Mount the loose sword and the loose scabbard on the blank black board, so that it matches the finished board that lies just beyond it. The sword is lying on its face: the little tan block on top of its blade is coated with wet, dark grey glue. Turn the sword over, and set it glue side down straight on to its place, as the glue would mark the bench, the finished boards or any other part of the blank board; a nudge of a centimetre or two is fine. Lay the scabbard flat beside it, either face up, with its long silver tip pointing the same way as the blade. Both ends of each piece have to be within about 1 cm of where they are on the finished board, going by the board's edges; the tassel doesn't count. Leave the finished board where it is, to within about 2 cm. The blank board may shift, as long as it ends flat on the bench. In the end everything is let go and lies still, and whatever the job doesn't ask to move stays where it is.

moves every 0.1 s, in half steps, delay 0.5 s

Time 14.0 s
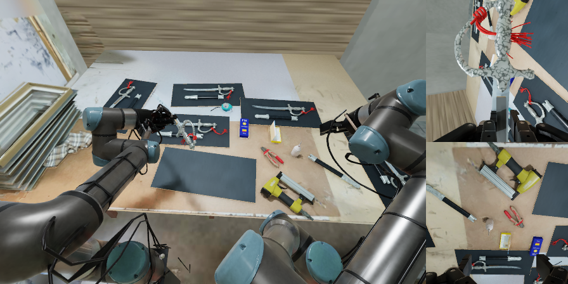C551 R608637368501589546400500503087 L471653404575543551459590484021

L610408431513510453490
L590420432510510456490
L570434441507508464490
L548454454505506473490
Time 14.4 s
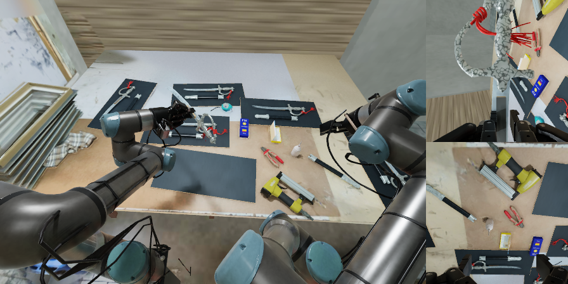C551 R608637368501589546400500503087 L488642401581526553473596493021

L530472470501504483490
L516484484501502490490
L508494494
L504498498
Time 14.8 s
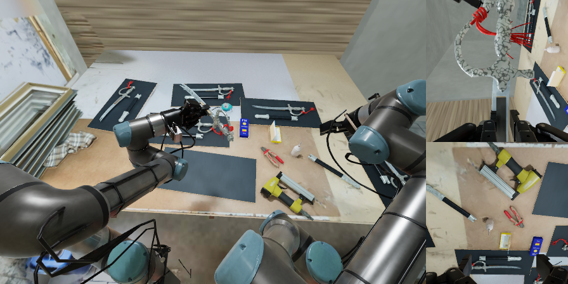C551 R608637368501589546400500503087 L501631393586507551492600499021

hold
hold
hold
L500502503
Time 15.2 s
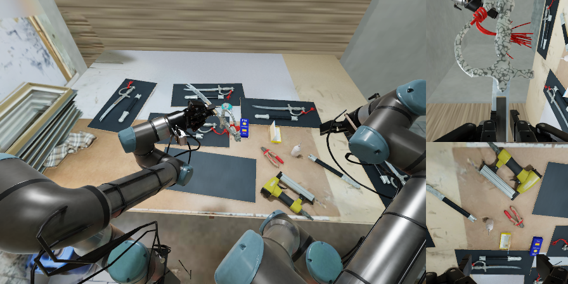C551 R608637368501589546400500503087 L504628389587500549500600500021

L500502503
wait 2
R496502502499498502500
R486506504496494505500
R470510511491486514500
R447516516488476521500
R424520522482466531500
R401524524477456540500
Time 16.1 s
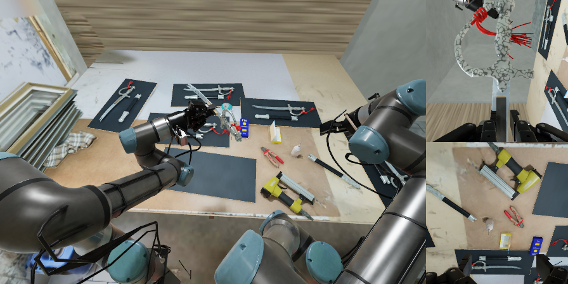C551 R608638368501589545400499503087 L505628389587500549500600500021

R380524525472448549500
R360520524468442557500
R344512521465438564500
R331502518462436570500
